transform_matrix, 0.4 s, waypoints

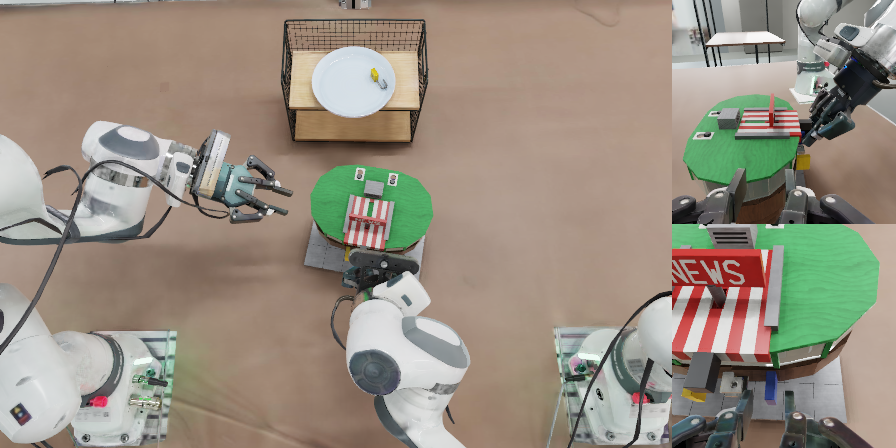R 185 -35 126, 60 -12 -79, -18 -98 1, 28. L 292 151 224, -19 -91 -37, -98 21 -1, 31. Camera -41 28 1065, 32 2 -95, -1 -100 -3
right matrix: 0.779 -0.180 0.601 0.185 -0.137 -0.984 -0.118 -0.035 0.612 0.010 -0.791 0.126; gripper: 0.028
left matrix: -0.089 -0.977 -0.192 0.292 -0.360 0.212 -0.908 0.151 0.928 -0.012 -0.371 0.224; gripper: 0.031

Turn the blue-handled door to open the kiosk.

right matrix: 0.809 -0.123 0.575 0.185 -0.092 -0.992 -0.083 -0.041 0.580 0.015 -0.814 0.126; gripper: 0.014
left matrix: -0.095 -0.977 -0.191 0.292 -0.365 0.213 -0.906 0.151 0.926 -0.017 -0.377 0.223
